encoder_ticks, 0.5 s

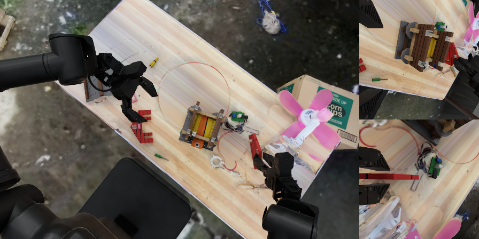R joints -37 -50 29 -102 -26 70 41, 552 -270 88, 36 35 -86, 70 -71 0, 26. L joints -111 72 -112 -110 76 43 -44, 416 175 203, 2 -68 -73, -88 -36 30, 108. Camera 342 -12 985, 14 11 -98, 62 -78 0
1632,1484,2375,883,1752,2844,2510,26,782,2868,768,796,2909,2532,1543,108

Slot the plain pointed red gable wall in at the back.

1632,1505,2392,912,1766,2823,2503,26,782,2868,768,796,2909,2532,1543,108
